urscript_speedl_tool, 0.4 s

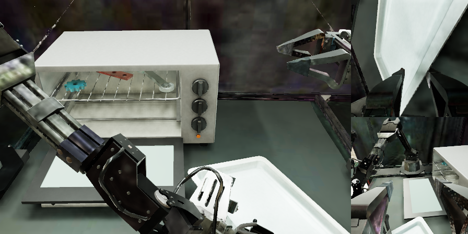R 175 186 454, -100 -5 5, 4 2 100, 60. L 92 455 360, 57 66 48, -40 74 -54, 29. Camera 510, -1 55 84, 100 1 0

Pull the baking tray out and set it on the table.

speedl(in_tool([0.000, 0.000, 0.000, 0.00, 0.00, 0.00]), a=5) # right
rq_move(2) # right
speedl(in_tool([-0.098, -0.056, -0.043, 0.15, -0.22, -0.69]), a=5) # left
rq_move(132) # left
